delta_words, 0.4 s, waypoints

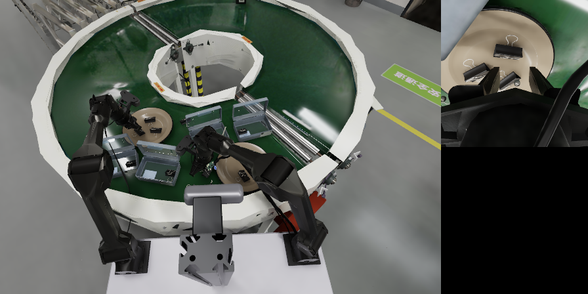R -85 830 436, -13 99 8, -51 0 -86, 20. L -402 782 619, 1 92 38, -86 -19 47, 38. Camera 877, -1 84 54, 100 2 0

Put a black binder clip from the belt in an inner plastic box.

R right 2 up 41 near 3 tipaway 4 ccw 8 tipleft 4 close 20 L tipaway 0 open 1
